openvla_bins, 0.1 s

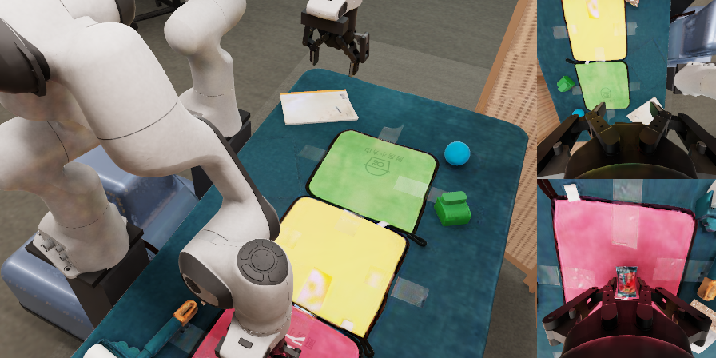R -9 331 879, 0 68 74, -89 -33 30, 39. L 145 -251 1063, 2 68 74, -86 -37 36, 85. Camera 904, 0 -69 -72

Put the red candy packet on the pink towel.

128 130 130 128 128 128 0 128 128 128 128 128 128 255
